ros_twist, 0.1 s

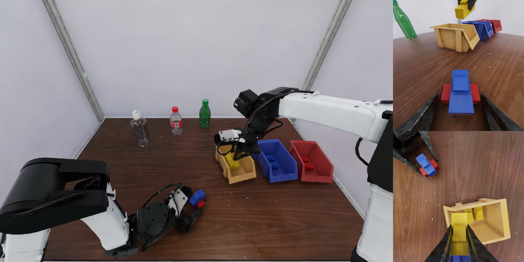R 323 -133 131, 2 34 -94, 99 11 6, 26. L 206 18 15, 65 -70 -31, -74 -68 -1, 71. Camera -80 6 575, 77 0 -63, 0 -100 0

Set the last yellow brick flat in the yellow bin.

right_twist: {linear: {x: 0.020, y: -0.026, z: -0.010}, angular: {x: -0.07, y: 0.00, z: 0.14}}
right_gripper: {position: 0.000}
left_twist: {linear: {x: -0.001, y: 0.003, z: -0.002}, angular: {x: 0.00, y: 0.00, z: 0.00}}
left_gripper: {position: 0.072}
